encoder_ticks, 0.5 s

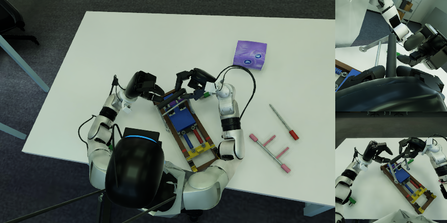R joints -51 -30 17 23 18 -5 47, 320 -16 176, -61 74 -30, 59 67 46, 16, tips -28 75 127, -27 98 122, -56 44 53. L joints -45 39 -32 37 12 -72 28, 294 41 188, -17 -94 -30, -1 -30 95, 31, tips 24 63 123, 29 105 124, 53 40 49. Camera -98 -164 902, 42 21 -88, 20 -97 -14
1473,1709,2240,2308,2249,1988,2585,16,-28,75,127,-27,98,122,-56,44,53,1537,2488,1689,2464,2190,1234,2364,31,24,63,123,29,105,124,53,40,49

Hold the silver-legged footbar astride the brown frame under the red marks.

1471,1709,2240,2308,2255,1987,2586,0,-28,75,127,-27,98,122,-56,44,53,1528,2489,1701,2479,2186,1220,2372,36,24,63,123,29,104,124,53,40,49
